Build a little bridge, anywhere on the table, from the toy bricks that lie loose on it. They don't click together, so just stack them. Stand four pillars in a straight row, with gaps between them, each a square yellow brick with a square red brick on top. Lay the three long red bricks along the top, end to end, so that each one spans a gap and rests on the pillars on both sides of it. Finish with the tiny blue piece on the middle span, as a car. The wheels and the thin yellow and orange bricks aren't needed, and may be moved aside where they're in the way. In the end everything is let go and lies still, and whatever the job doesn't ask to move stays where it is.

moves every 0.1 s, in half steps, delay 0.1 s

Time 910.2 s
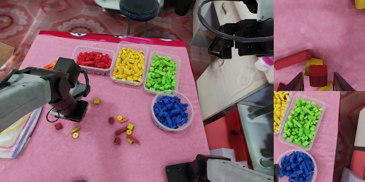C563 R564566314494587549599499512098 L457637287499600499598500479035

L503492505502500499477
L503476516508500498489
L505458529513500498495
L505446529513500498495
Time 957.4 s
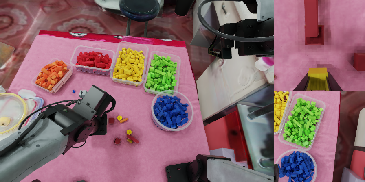C563 R564566314494587549599499512098 L475637281500597525600498506018

L493518490494500501500
L494518492495500503500
L494518492494500501500
L493518490494498501500
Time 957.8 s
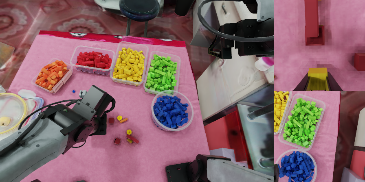C563 R564566314494587549599499512098 L475637281500597525600499506018

L494518492494498501500
L496518491494498501500
L496518491494498501500
L496518491494498501500
L496518491494498501500
L496518491494498501500
L496514491
L497508495
hold
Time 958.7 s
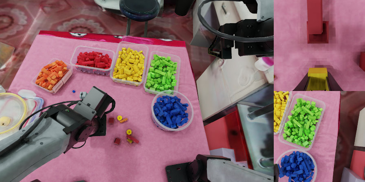C563 R564566314494587549599499512098 L474639280499597523600500506018

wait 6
L500504500
L500508500
L499508498
L499508498
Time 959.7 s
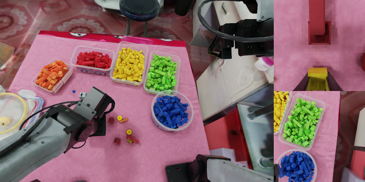C563 R564566314494587549599499512098 L474640280499597523600500506018

L500506500
L500506500
hold
hold
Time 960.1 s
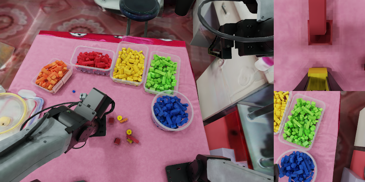C563 R564566314494587549599499512098 L474641280499597523600500506018

hold
hold
L501496502502502499519
L504492505502502499519
L510474515507500496511
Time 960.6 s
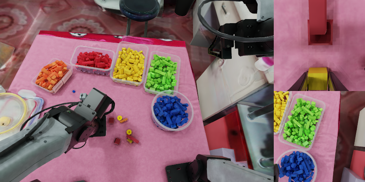C563 R564566314494587549599499512098 L474641280499597523600500506030

L516456528513500494500
L515442526513500494500
L514432524513502494500
L541398493502512495494
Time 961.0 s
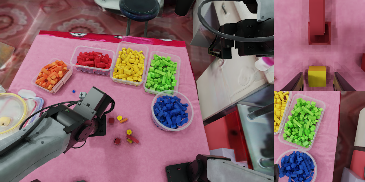C563 R564566314494587549599499512098 L474639281499597523600499506036

L567370465492522497494
L607398455487536495500
L628446453482542495500
L619496451479538497500
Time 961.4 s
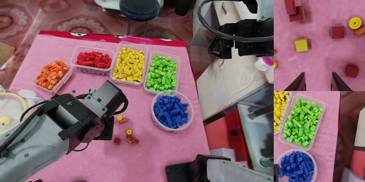C563 R564566314494587549599499512098 L483624274499599515600502492031

L608514456481532494500
L576508478489524492500
L556498495495520489500
L517508503496510495500
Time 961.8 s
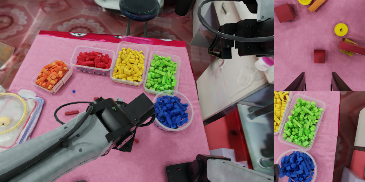C563 R564566314494587549599499512098 L496629267500600503597501476031

L489522501492502502500
L486518498495502503500
L487514495495502503500
hold
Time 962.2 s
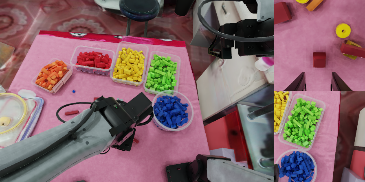C563 R564566314494587549599499512098 L495632267499600500597500475031

hold
hold
hold
L505514493500506500500
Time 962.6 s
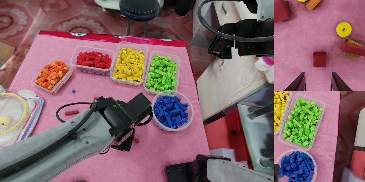C563 R564566314494587549599499512098 L495632266500600499597500474031

L512528488500510500500
L508536485498508501500
L506538486497508504500
L505530488499506503500
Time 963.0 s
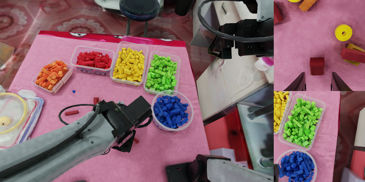C563 R564566314494587549599499512098 L496636266500600499596499473031

L504526489
L505516488
L507512488498506501500
L499506498500500500500
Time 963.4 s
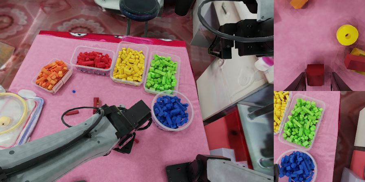C563 R564566314494587549599499512098 L496641265500600499596500471031

L491504509500494500500
L492502506
L495500504
hold
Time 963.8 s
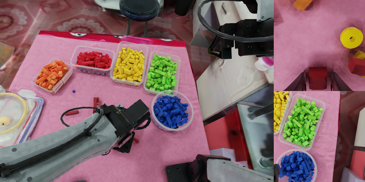C563 R564566314494587549599499512098 L495641266500600499596500473031

hold
L501496502500500500481
L504490505502500499481
L513474514506500495492
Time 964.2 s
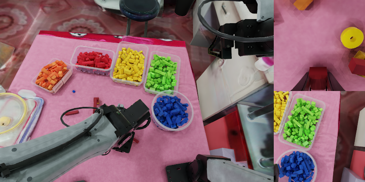C563 R564566314494587549599499512098 L495641266500600499596500473019

L524458522509500491495
L524444522509500491495
L524434522511500490495
L486406531512490492505
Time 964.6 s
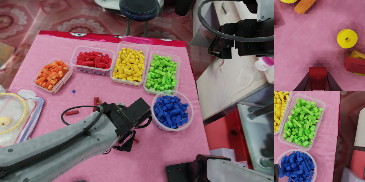C563 R564566314494587549599499512098 L496639267501600499596499473017

L452382543512478497500
L425410565515464495500
L414454580517458494500
L417482576513462498500
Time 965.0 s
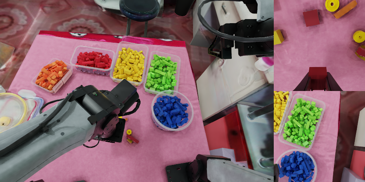C563 R564566314494587549599499512098 L487627272502600500599498489017

L428488571509468500500
L463494552506484499500
L489500537504494498500
L498514510498502501500
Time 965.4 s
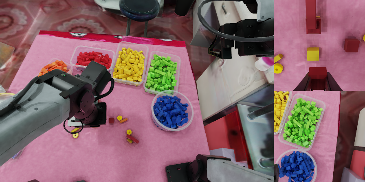C563 R564566314494587549599499512098 L476627280502600502600498507017

L491524491493502504500
L490520489495502503500
L491514491
hold
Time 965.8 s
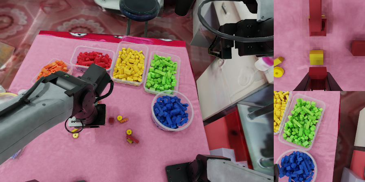C563 R564566314494587549599499512098 L474631280500600499600500507017

hold
hold
hold
L500512500
L500524500
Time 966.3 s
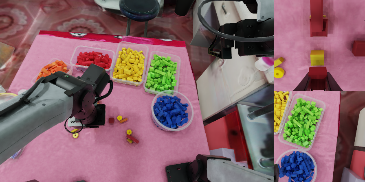C563 R564566314494587549599499512098 L474631280501600499600499506017

L498528496
L497526495
L499520498
L499516498
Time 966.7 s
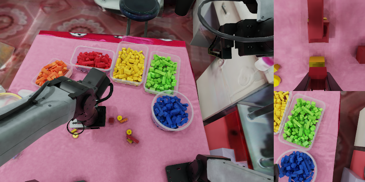C563 R564566314494587549599499512098 L474635280501600499600499506017

L499512498
L499508498
L499504498
hold
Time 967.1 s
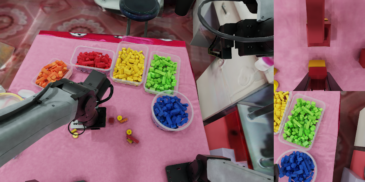C563 R564566314494587549599499512098 L474637280501600499600499506017

hold
hold
L501496502500500500519
L503492505500500500519
L506476517505500497511
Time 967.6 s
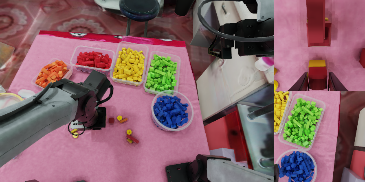C563 R564566314494587549599499512098 L474637280501600499600499506030

L511458528511500495500
L512446530513500494500
L512436525513500494500
L525420510512518497492
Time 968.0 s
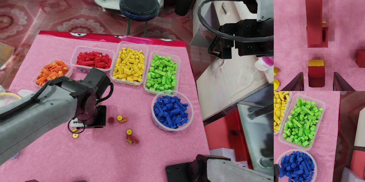C563 R564566314494587549599499512098 L474635281501600500600499506035

L540408500512538497492
L556414495512564497495
L560428491512580497500
L568458489510598497500
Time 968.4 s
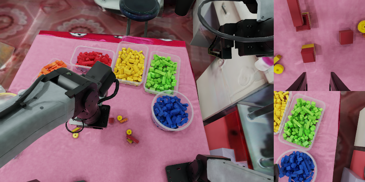C563 R564566314494587549599499512098 L478625279501600499599499487028

L577478489510612497500
L584484486510626497500
L587486482509634500500
L590482483510638497500
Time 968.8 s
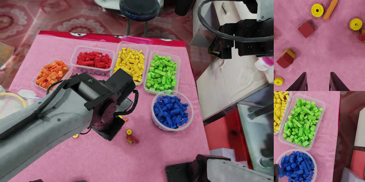C563 R564566314494587549599499512098 L488624274500600499577499436027

L592478484512640497500
L587478487514638497500
L583480488515634499500
L576480492515624499500
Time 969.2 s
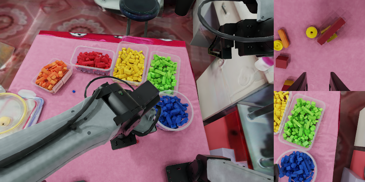C563 R564566314494587549599499512098 L500624271500600500518500402027

L573482494513614500500
L556478492512594501500
L542476491508578503500
L537484502509552500500
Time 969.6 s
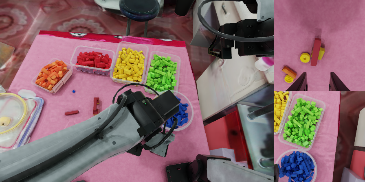C563 R564566314494587549599499512098 L509624268501600502465502407027

L537492513509532496500
L508514512501514502500
L486528511495502504500
L483522506495498504500
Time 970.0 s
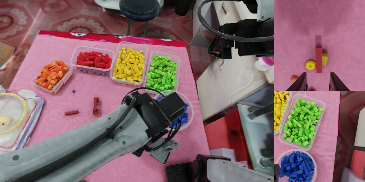C563 R564566314494587549599499512098 L511625269500600502450502413027

L485514501
L499504498
hold
hold
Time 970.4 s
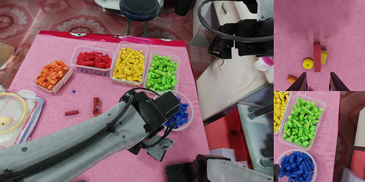C563 R564566314494587549599499512098 L509628269498600500451500413027

L502512499
L503524501
L499530498
L498530496
L499526498
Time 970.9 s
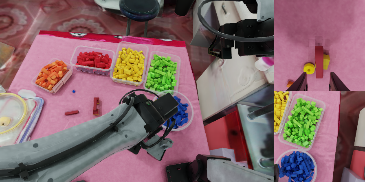C563 R564566314494587549599499512098 L510631270499600501451500413027

L499524498
L498522496
L498520496
L499516498
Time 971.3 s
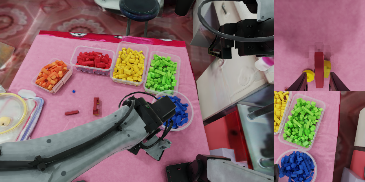C563 R564566314494587549599499512098 L510635270499600501451500413027

L499512498
L499506498
L499504498
hold
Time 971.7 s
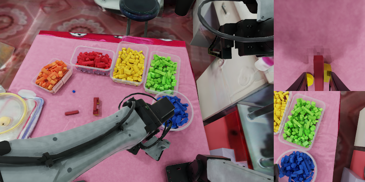C563 R564566314494587549599499512098 L509637270499600501451500413027

hold
L502496499499500498480
L504492500499500498480
L514474506504500494493
L525456515507500488500
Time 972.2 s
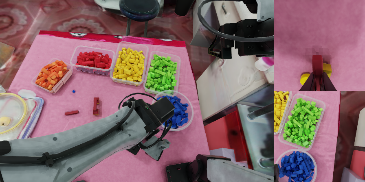C563 R564566314494587549599499512098 L509637270499600501451500413009

L522444514507500488500
L522430514507500488500
L510410515505482488500
L498398519505462488500
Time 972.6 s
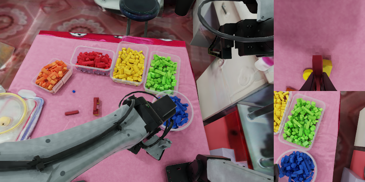C563 R564566314494587549599499512098 L510633270499600501451500413009

L480406528508436489500
L467420532511418490500
L452452534507398492500
L446474535507386492500
